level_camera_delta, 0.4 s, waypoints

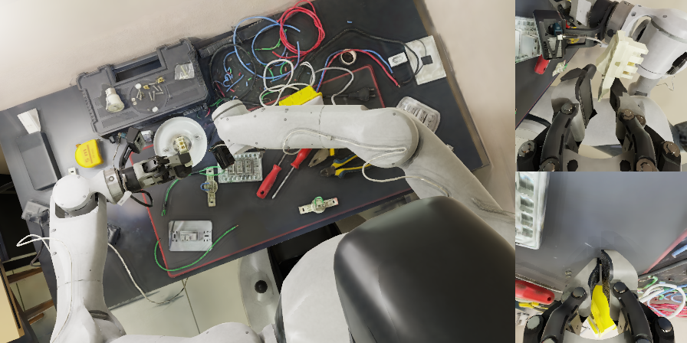R 4 1100 176, 20 97 12, -52 0 86, 1. L -167 941 82, 92 18 36, 6 -94 33, 13. Camera 1110, 0 100 6, 100 0 0

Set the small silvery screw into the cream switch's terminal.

R500463501498501504499 L500500500500500500487
